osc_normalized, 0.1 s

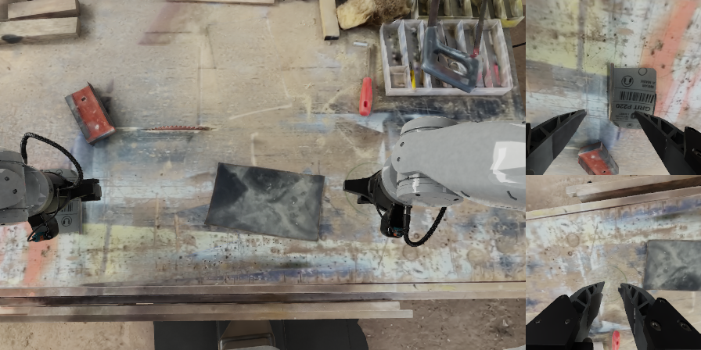R 277 -258 96, -1 0 -100, 22 98 0, 28. L 341 317 41, 18 1 -98, -4 100 1, 79. Camera 150 -29 839, 25 -3 -97, -8 -100 2

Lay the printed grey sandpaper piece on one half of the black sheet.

[-0.003, 0.002, 0.000, 0.000, 0.000, 0.000, 0.28, 0.000, 0.000, 0.000, 0.000, 0.000, 0.000, -0.89]
